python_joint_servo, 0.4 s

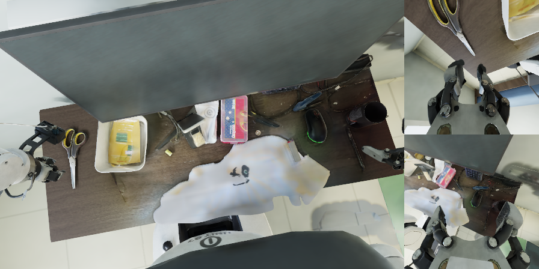R joints -124 -61 166 -129 2 -36 80, 256 -448 296, 75 31 -58, 36 -93 -3, 120. L joints 5 -10 4 -105 8 -9 -73, 343 408 143, 0 0 -100, -57 -82 0, 27. Camera 218 -3 902, 19 -4 -98, -20 -98 0
right.servo_j([-2.171, -1.072, 2.896, -2.259, 0.041, -0.632, 1.394])
right.gripper.move(0.120)
left.servo_j([0.081, -0.182, 0.067, -1.839, 0.138, -0.163, -1.279])
left.gripper.move(0.027)

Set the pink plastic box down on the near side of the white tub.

right.servo_j([-2.108, -1.166, 2.669, -2.288, -0.200, -0.464, 1.371])
left.gripper.move(0.028)
